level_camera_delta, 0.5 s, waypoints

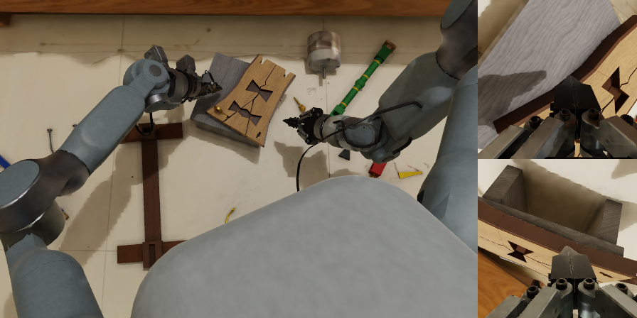R 125 1069 340, -59 72 36, -15 34 -93, 0. L -51 1065 431, 49 83 29, 76 -56 33, 0. Camera 1203, 0 98 22, 100 0 0

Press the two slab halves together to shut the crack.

R488515506501499500500 L506517507499500502500
